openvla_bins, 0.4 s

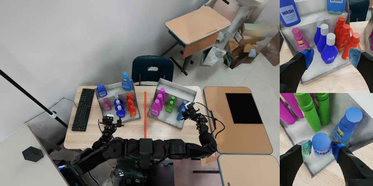R 337 136 1261, -36 -24 90, 87 -43 24, 32. L -178 155 1154, 12 -63 77, 99 11 -7, 60. Camera 1345, -2 -51 -86

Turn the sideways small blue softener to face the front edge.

128 128 125 128 128 128 0 128 128 128 128 128 128 168
